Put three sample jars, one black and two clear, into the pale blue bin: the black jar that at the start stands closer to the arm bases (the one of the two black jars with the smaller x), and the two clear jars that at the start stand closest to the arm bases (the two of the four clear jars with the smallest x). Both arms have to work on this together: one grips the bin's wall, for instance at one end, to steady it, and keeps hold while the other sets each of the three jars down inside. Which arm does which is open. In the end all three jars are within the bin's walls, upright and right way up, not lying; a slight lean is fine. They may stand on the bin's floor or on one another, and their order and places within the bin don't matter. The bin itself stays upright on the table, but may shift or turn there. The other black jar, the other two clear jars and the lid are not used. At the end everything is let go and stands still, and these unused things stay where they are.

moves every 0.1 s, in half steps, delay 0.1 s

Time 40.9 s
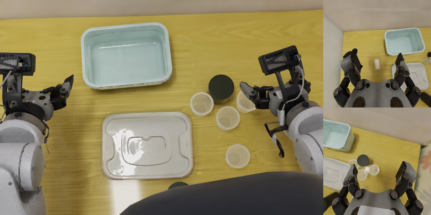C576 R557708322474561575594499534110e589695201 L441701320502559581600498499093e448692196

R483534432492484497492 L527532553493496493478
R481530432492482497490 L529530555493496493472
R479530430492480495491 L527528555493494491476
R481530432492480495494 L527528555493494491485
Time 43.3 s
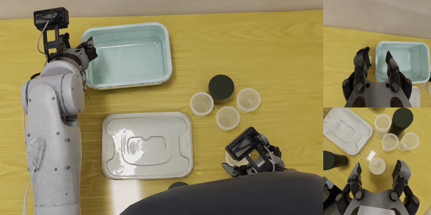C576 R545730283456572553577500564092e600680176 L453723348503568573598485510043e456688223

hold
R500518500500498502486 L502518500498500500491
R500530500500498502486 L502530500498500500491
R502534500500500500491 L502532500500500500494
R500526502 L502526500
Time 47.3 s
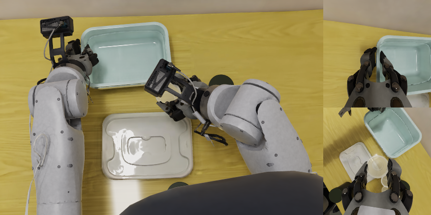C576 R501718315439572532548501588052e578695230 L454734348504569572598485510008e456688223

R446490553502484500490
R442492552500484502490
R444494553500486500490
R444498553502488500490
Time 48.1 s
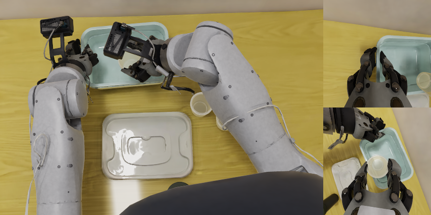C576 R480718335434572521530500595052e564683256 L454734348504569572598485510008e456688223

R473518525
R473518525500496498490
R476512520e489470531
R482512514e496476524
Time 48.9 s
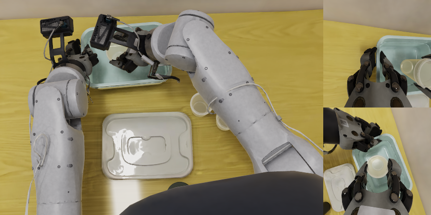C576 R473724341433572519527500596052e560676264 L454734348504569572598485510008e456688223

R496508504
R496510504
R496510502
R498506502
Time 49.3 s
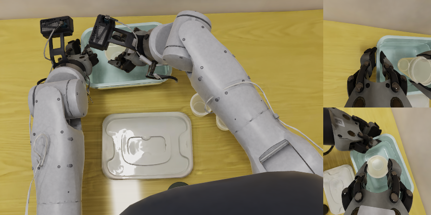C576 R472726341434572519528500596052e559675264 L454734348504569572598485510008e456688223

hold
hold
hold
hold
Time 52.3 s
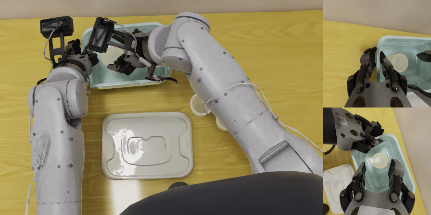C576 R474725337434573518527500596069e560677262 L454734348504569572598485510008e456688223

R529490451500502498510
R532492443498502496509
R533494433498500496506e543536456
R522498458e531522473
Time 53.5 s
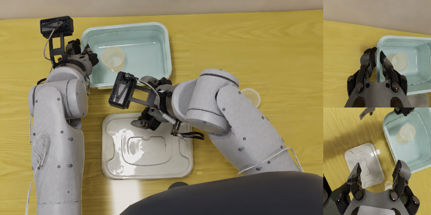C576 R489722306443580517529500596094e576692241 L454734348504569572598485510008e456688223

R524504458499500494500
R530502445499502492500
R531502429499502492500
R519502452e543494496
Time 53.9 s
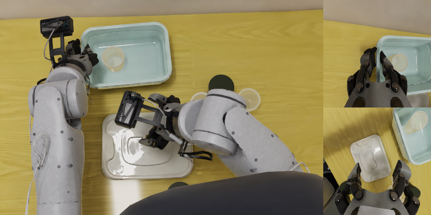C576 R494722296447583517530500595094e584693237 L454734348504569572598485510008e456688223

R519504454497500494500e548490505
R531502449499502490500
R531500433499502492500
R521504452e539492496
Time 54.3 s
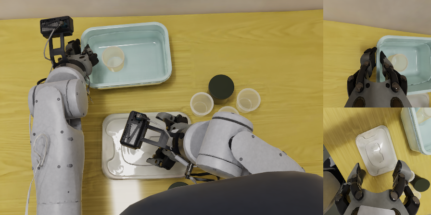C576 R499722284452586517532500595094e592692235 L454734348504569572598485510008e456688223

R521506452496500496500e544486504
R529504449499500492500
R531504433499500494500
R521504454
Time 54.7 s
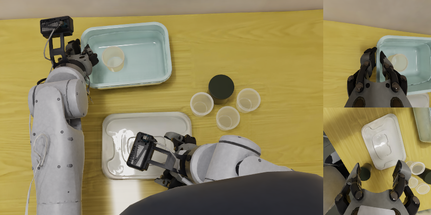C576 R503723275454588516533500594094e599691233 L454734348504569572598485510008e456688223

R518508458498500496500e538484504
R520508458e541480510
R520506458
R517506468
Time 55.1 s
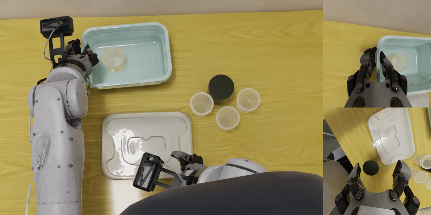C576 R507724265456589515533500594094e606688231 L454734348504569572598485510008e456688223

R510504479
R508506483498500498500e518486516
R508506485e520484520
R509506487
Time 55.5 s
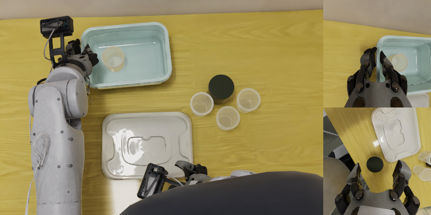C576 R509725261457589514533501594094e609687230 L454734348504569572598485510008e456688223

R507506489
R505506488
R505508490e513488513
R505510492e514486516
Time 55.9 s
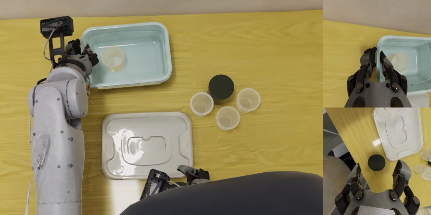C576 R510726259457589515533501594094e611685231 L454734348504569572598485510008e456688223

R506510499
R502506500
hold
hold
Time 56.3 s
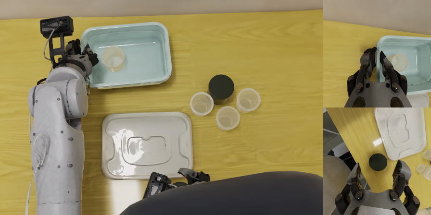C576 R510727258457589515533500594094e613684232 L454734348504569572598485510008e456688223

hold
hold
R500516502500502500489
R500530502500502500489
R504536498498500498493
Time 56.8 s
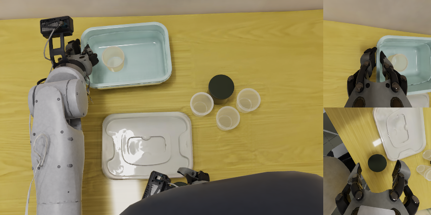C576 R510730258457589516534500594085e613684232 L454734348504569572598485510008e456688223

R504530498
R502522498
R502518498e507494507
R502518498e507494507
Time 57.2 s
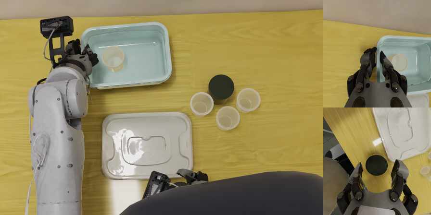C576 R510735258457589515534501594084e613684232 L454734348504569572598485510008e456688223

R504518502
R502516500
R502512498
R500508498500500500460
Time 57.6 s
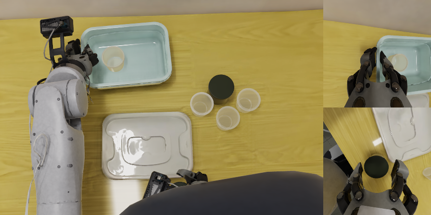C576 R510737259457589515534500594084e614684232 L454734348504569572598485510008e456688223

R500504498500500500460
R502502498500500500460
R502502496500500500460
R502502496500500500460
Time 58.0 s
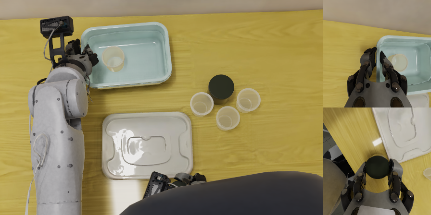C576 R510738259457589515534500594059e614684232 L454734348504569572598485510008e456688223

R500502496498500500460
hold
hold
hold
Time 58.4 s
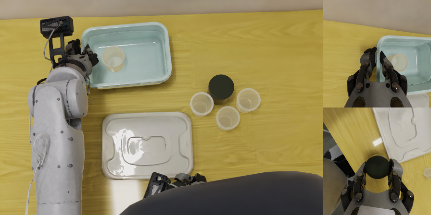C576 R510738258457589515534500594059e614684232 L454734348504569572598485510008e456688223

hold
R500482502
R499464506
R488448541504506502490
R480440574506512503490
R477448586506516505490
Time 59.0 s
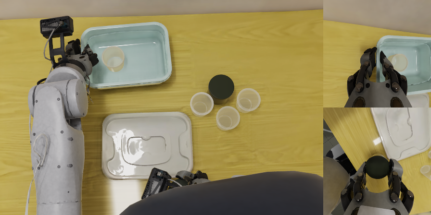C576 R510732261459590514536501593059e612684234 L454734348504569572598485510008e456688223

R477458584504518504490
R480464578502518502490e470494553
R478464580504520502490e470490557
R480468580506522501490
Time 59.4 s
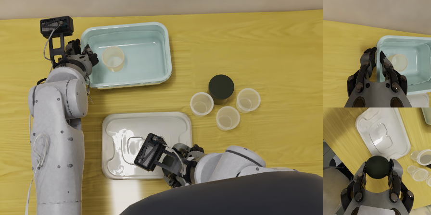C576 R507726276461590520548502588059e606684242 L454734348504569572598485510008e456688223

R478470574504522502490
R476468578504524502490
R478470580504526502490e464480555
R479472568504524502490e474474556
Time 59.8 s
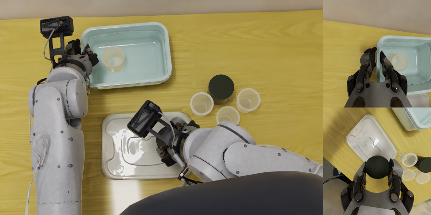C576 R503721291465590527564502577059e598683251 L454734348504569572598485510008e456688223

R481474570506524501490
R479474572504526500490
R480476562502522502490e469474543
R479474564504522502490e471468547
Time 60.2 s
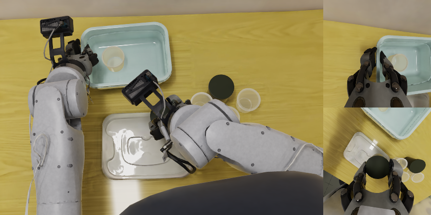C576 R500718304471590532577502564059e591679259 L454734348504569572598485510008e456688223

R480476574506524501490
R479476566504522500490
R477478564502522500490
R475476572504524502490
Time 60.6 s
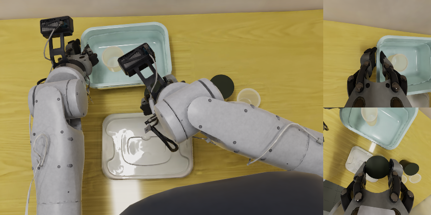C576 R498716314477590537585500553059e585675265 L454734348504569572598485510008e456688223

R474476574504524502490e452468533
R470482573504520502490e449466531
R470488573504516500490
R471492563502516500490
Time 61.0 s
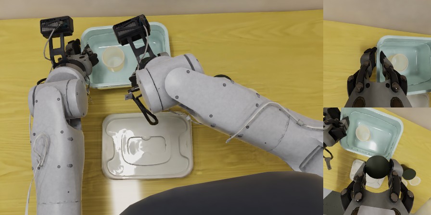C576 R493715330483590541593500538059e574671270 L454734348504569572598485510008e456688223

R473502546502512500490
R477512528504508502490
R482518516
R487518509
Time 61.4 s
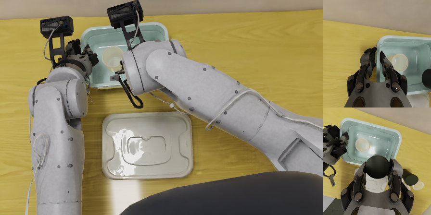C576 R490717336486589542595500532059e567669271 L454734348504569572598485510008e456688223

R492516503502502500490
R494512501
R494510501
R494506501
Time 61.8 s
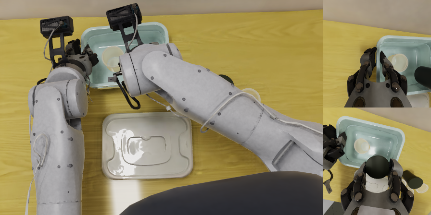C576 R489721336486589543595500530059e565670270 L454734348504569572598485510008e456688223

R496506504
R496508504
R496506504
R496500502
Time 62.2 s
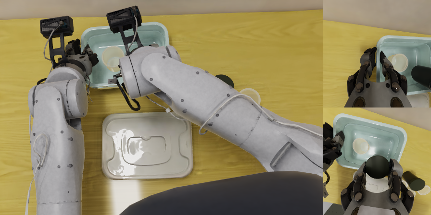C576 R489724336487589543595500530059e565671269 L454734348504569572598485510008e456688223

R496494504
R496494504
R495492506
R496492504
R496494504
R498494504
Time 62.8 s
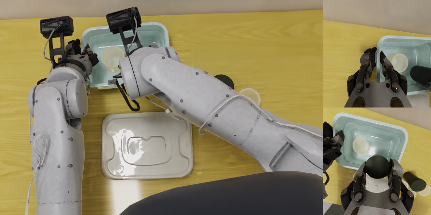C576 R488724336486589543595500531059e564672269 L454734348504569572598485510008e456688223

R500496502
hold
hold
hold
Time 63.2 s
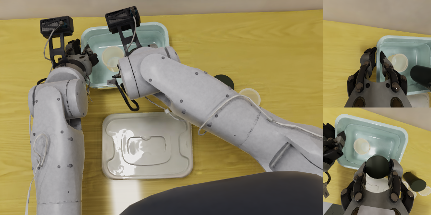C576 R488724336486589543595500531059e564672268 L454734348504569572598485510008e456688223

hold
R500520504
R500536504
R498546498
R497530494
R497524494
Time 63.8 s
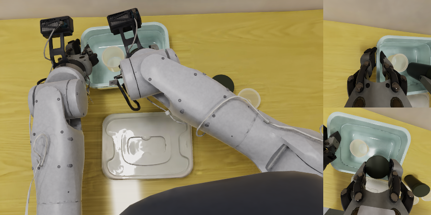C576 R489729338486589544595499530059e563673267 L454734348504569572598485510008e456688223

R496522498
R498526496e486514484
R496522496e486514482
R495520491
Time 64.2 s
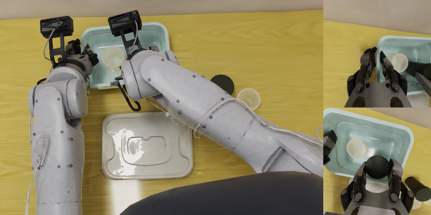C576 R489733338486589544595499530059e562674265 L454734348504569572598485510008e456688223

R497518494
R498518498
R496514496
R497510494498502502514
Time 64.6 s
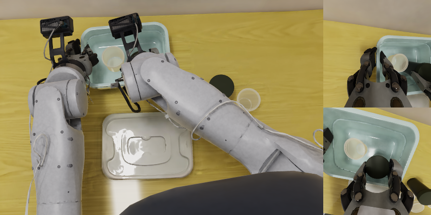C576 R488735338486589544595500530059e560675264 L454734348504569572598485510008e456688223

R496508496498500502512
R498508496498500500509
R496504496
R496502496
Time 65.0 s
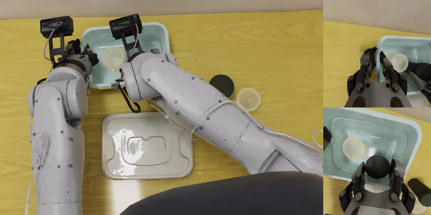C576 R488736338486589544595500530069e560675264 L454734348504569572598485510008e456688223

R498502496
R498502496
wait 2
R498482496
R500464496
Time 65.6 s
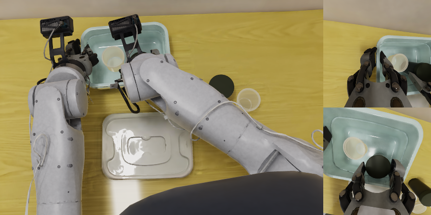C576 R488736337486589543595500530069e560675264 L454734348504569572598485510008e456688223

R510448497
R521444494
R540458484504502500507
R557472476506502501507
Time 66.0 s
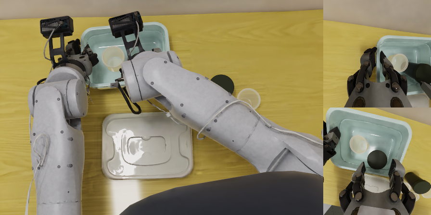C576 R491725335486589544596501529071e567676265 L454734348504569572598485510008e456688223

R568488467506500501500e575532474
R570496465506502501507e572534463
R568500463506504503506
R570500463508504503500
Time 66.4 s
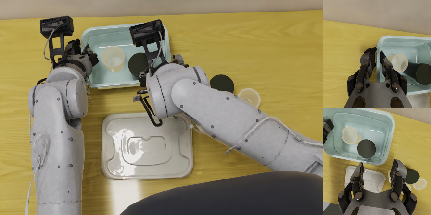C576 R502723329486587547596500529079e578680261 L454734348504569572598485510008e456688223

R551502475504504502500
R551504475506506501505
R559500472510510501505
R568504463510510501500e551528433
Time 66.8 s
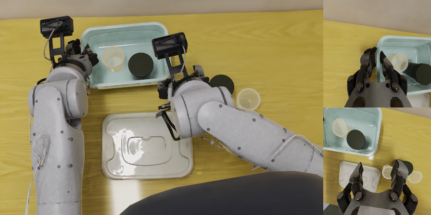C576 R514722322487584553597500524085e590683254 L454734348504569572598485510008e456688223

R547506473506506501500e524530438
R546510466502510502500
R556506466506514503500
R568508461510516501500e538520419
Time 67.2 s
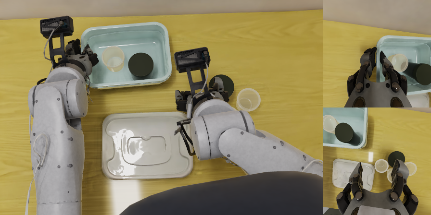C576 R523723317489581558598500518085e597687244 L454734348504569572598485510008e456688223

R549508473506510501500e514522427
R539514470502508502500
R541508474504508502500
R545510472504508500500e513510433
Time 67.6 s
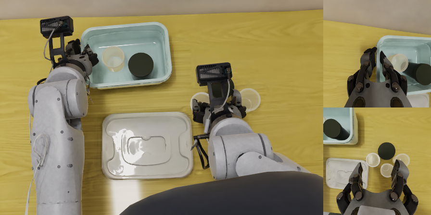C576 R533724311493578563599501510085e602690230 L454734348504569572598485510008e456688223

R538508480502506498500e499514432
R520508484
R513508487
R515508491e487508454
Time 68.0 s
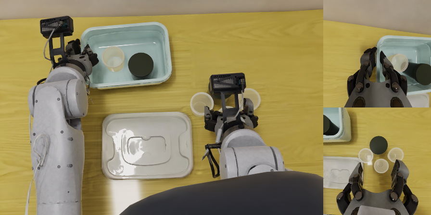C576 R538725308495577564600500507085e603691220 L454734348504569572598485510008e456688223

R519510492e480512444
R513510487500504502500
R511506491
R509508495
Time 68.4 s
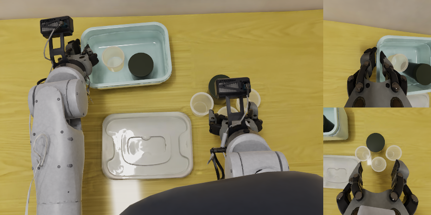C576 R541727306495577564600500507085e600693213 L454734348504569572598485510008e456688223

R508512497e478506462
R508514497e470508459
R505512494
R502504498
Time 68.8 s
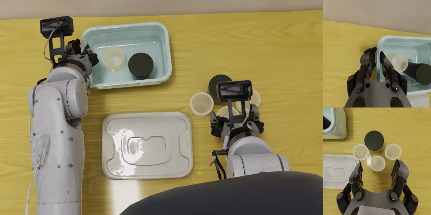C576 R542729305495577564600500507085e598693209 L454734348504569572598485510008e456688223

hold
hold
R502518500500500500485
R500532500500500500485
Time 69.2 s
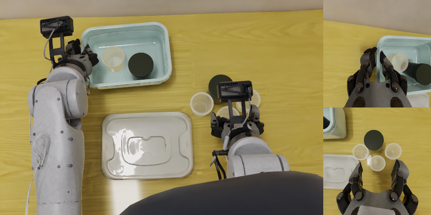C576 R542730306495576565600500507080e597693208 L454734348504569572598485510008e456688223

R500536498498500500490
R498528498e478504478
R500514498e478504478
R500514496
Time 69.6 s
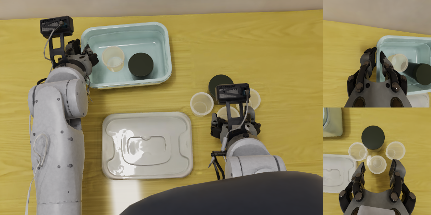C576 R542735305495577564600500507071e596694205 L454734348504569572598485510008e456688223

R500514500
R500518498
R500516498
R500514498
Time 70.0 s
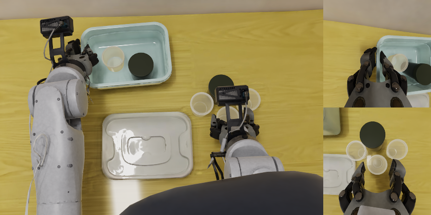C576 R542738305495576564600500507071e594694204 L454734348504569572598485510008e456688223

R500512500
R500508500500500500460e489502491
R500504500500500500460e489502491
R500502498500502500460
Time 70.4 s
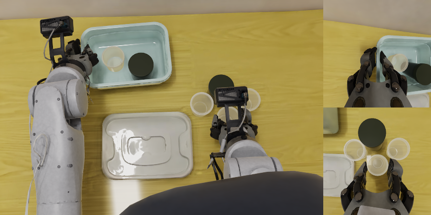C576 R542739306496576564600500507051e593694203 L454734348504569572598485510008e456688223

R500502498500500500460
R500502498500500500460
R498502498498500500460
hold
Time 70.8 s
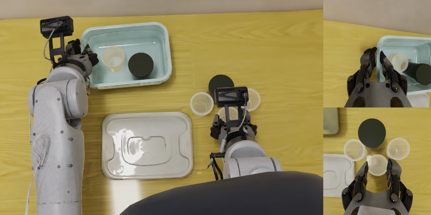C576 R542739305496576565600500507051e593694203 L454734348504569572598485510008e456688223

hold
hold
hold
R500480500
R500460500
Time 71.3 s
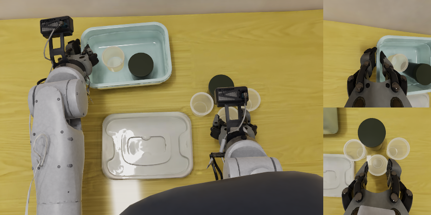C576 R542739305496577564600500506051e592694203 L454734348504569572598485510008e456688223

R497422510
R497400514506498501490
R480392538506492503490
R468398555504486502490
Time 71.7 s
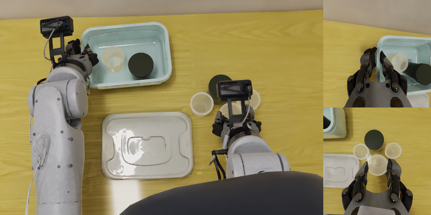C576 R540724306494578562600500509051e592695210 L454734348504569572598485510008e456688223

R461416568508486501490
R459438566506486501490e457506568
R458456560502486500490e455502562
R474468542504494502490
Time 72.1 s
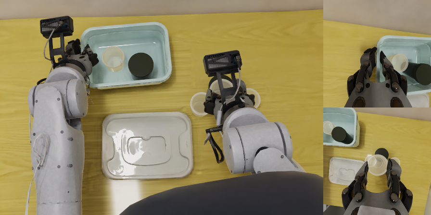C576 R532712317488578562598500520051e586696223 L454734348504569572598485510008e456688223

R472474541504496502490
R461480548502494500490
R450474559502492500490
R466480541502494500490
